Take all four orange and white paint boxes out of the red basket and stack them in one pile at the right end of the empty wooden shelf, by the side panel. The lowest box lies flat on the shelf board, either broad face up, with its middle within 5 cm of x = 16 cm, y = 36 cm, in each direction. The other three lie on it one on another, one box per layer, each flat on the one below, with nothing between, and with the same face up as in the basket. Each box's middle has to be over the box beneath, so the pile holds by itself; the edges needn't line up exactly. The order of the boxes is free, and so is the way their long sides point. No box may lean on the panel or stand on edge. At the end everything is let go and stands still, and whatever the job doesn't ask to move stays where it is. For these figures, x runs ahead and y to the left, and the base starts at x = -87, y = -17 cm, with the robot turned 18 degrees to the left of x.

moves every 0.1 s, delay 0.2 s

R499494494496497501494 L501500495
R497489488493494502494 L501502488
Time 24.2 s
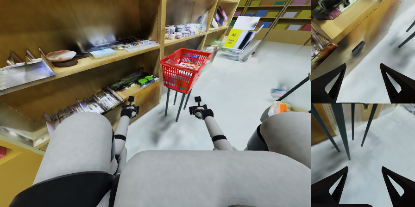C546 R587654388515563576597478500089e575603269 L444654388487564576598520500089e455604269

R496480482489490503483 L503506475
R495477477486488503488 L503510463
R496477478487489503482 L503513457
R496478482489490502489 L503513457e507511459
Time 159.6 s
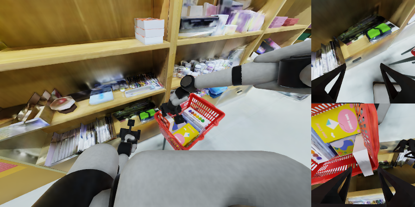C545 R523620343487599509406491467067e587521300 L457659339488565575598520499089e466607221

hold
hold
hold
hold
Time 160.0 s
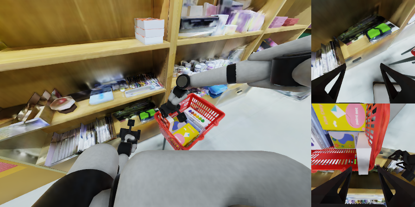C545 R522620343487599510419495441067e584521301 L457659339488565575598520499089e466607221

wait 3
R499508502500502499500
R498516502500503497500
R497519500499503497500
R496516495498501498500
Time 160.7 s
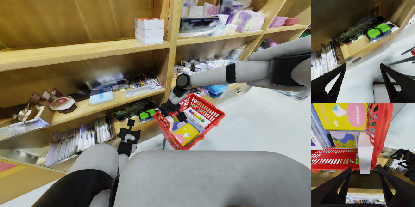C545 R523620345489599512418497443067e583521302 L457659339488565575598520499089e466607221

R498512498
R499510499
R500510498
R501510498
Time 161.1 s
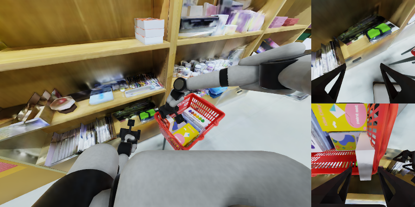C545 R522626345492599511416499445067e581525304 L457659339488565575598520499089e466607221

R500506499
R499506498
R499507498
R499507498
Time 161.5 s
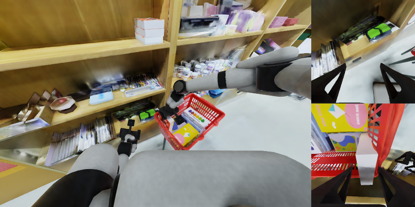C545 R523628345492599511416499446067e581527304 L457659339488565575598520499089e466607221

R499505498499499501494
R499502498500499501494
R499501498500499501488
R499501498500499501488
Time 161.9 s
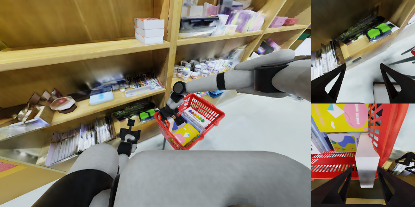C545 R523630345492599511416499445064e581528304 L457659339488565575598520499089e466607221

R499501497499499501488
R499501497499500500488
R499501497499500500488
R499501497499499500488
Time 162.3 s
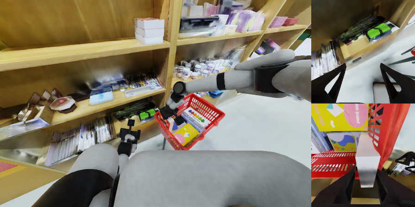C545 R522630346491599511416499445045e581528304 L457659339488565575598520499089e466607221

R500501497499499500488
R499501498500500500488
R499500498500500501494
R500501497499499500494
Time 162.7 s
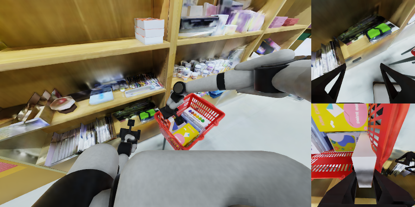C545 R522630346491599511416499445034e581528304 L457659339488565575598520499089e466607221

R500501497499499500494
R499501497499499500504
R499500498
R499500498
R500501497
R500501497
R499500498
R499500498
R499501498
R500501497
R500501497
R500500498
R499500497
R499500497
R500501498
R500500498
R500500497
R500501497
R499500498
R499500497
R500501497
R500501498
R499500497
R500501497
R500501498
R500489498
R501478498
